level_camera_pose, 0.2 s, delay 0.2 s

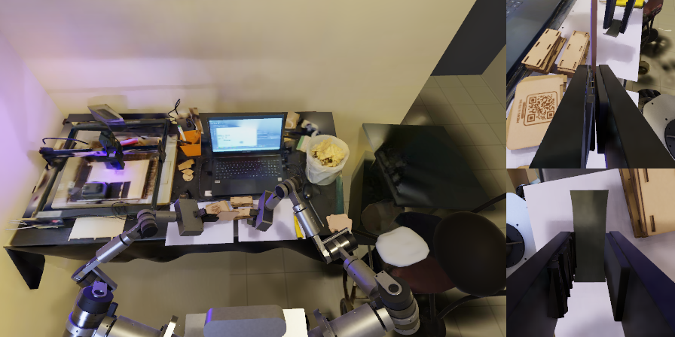R 24 1203 531, -29 96 1, 12 3 99, 21. L -154 1143 524, 77 59 25, 31 1 -95, 2. Camera 1263, 1 83 56, 100 -1 0
R506801383471596501512503599021 L461786381577559525531501405002

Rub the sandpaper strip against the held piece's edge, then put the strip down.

R507806380479598503518501598017 L462785381577558525530500405000
